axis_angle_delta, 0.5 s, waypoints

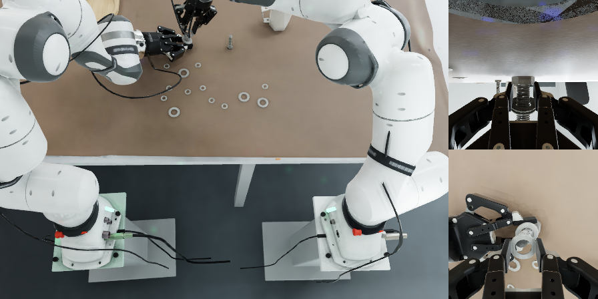R 561 101 81, -13 32 -94, 31 -89 -35, 35. L 558 112 21, 38 -83 -41, 91 41 1, 31. Camera -219 6 985, 37 -2 -93, 0 -100 2

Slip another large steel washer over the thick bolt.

right position: 0.0 0.8 -0.8; rotation: 0.14 -0.94 -0.30 0.8; gripper: 0.0
left position: -0.2 0.0 -0.6; rotation: 0.69 0.35 -0.64 0.8; gripper: 0.0
